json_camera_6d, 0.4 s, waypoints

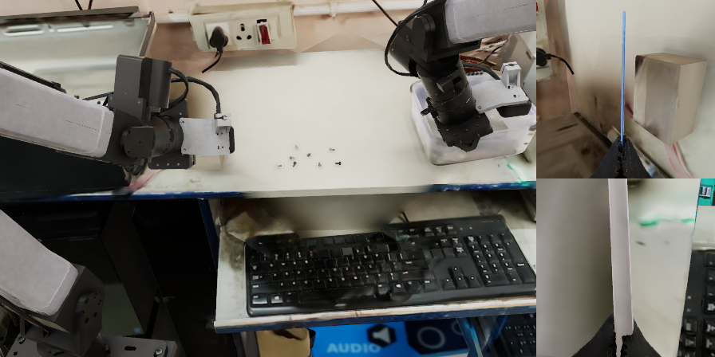R 327 -55 781, 51 54 67, 8 75 -66, 3. L -133 -74 789, 18 -12 98, 3 99 11, 1. Camera 556, -8 -74 -67
{"right": {"position": [0.327, -0.055, 0.781], "rotation": [0.858, -0.389, -0.335, 0.083, 0.749, -0.657], "gripper": 0.003}, "left": {"position": [-0.133, -0.074, 0.789], "rotation": [0.984, -0.007, -0.180, 0.028, 0.993, 0.114], "gripper": 0.001}}

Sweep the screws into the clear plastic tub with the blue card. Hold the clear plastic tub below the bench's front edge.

{"right": {"position": [0.324, -0.061, 0.774], "rotation": [0.858, -0.388, -0.337, 0.081, 0.749, -0.658], "gripper": 0.000}, "left": {"position": [-0.126, -0.077, 0.790], "rotation": [0.984, -0.012, -0.180, 0.029, 0.996, 0.089], "gripper": 0.000}}
